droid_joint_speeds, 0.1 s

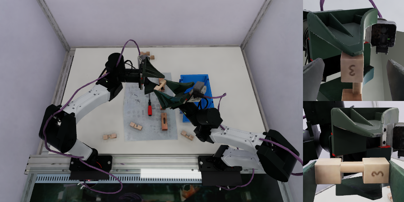R joints 51 65 23 73 1 14, 221 -29 340, 55 64 53, 82 -53 -21, 65. L joints -30 88 62 24 62 -101, 250 -25 332, -3 -100 -2, 23 -2 97, 57. Camera -173 1 948, 48 2 -88, 1 -100 -2

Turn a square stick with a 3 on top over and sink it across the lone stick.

[0.02, -0.01, -0.01, 0.00, 0.01, -0.01, 0.73, 0.20, 0.02, -0.01, 0.00, 0.20, 0.02, 0.34]
